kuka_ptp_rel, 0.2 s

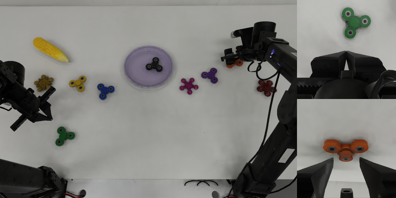R joints -8 117 84 -25 -10 -18, 500 -343 18, 52 12 -84, -22 97 0, 48. L joints 18 92 62 -71 8 -36, 221 343 48, -14 -19 -97, -82 57 0, 0. Camera 4 -6 700, 41 1 -91, 0 -100 -1

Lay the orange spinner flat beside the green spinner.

R: PTP_REL {A1 0.08, A2 -0.02, A3 0.06, A4 -0.07, A5 0.05, A6 0.08}
R: GRIP(49.3)
